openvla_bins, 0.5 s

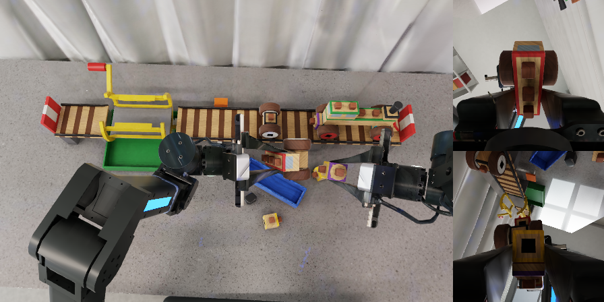R 201 38 617, -84 -13 53, -15 99 1, 31. L 100 17 617, 100 0 -7, -1 -100 -10, 31. Camera 845, -1 -33 -94

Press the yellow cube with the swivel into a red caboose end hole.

114 122 120 134 126 124 2 128 128 128 128 128 128 0
